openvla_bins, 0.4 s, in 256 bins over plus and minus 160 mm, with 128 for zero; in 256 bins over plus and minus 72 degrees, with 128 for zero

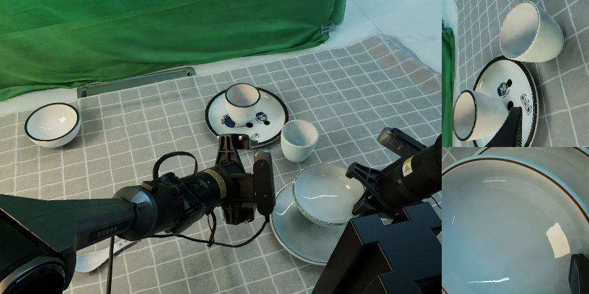R 238 104 657, -31 48 82, 85 53 1, 6. L 54 43 683, 52 -14 84, 7 99 13, 91. Camera 661, 0 -63 -77

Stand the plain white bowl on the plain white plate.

128 143 144 129 128 127 0 120 78 161 101 125 69 254
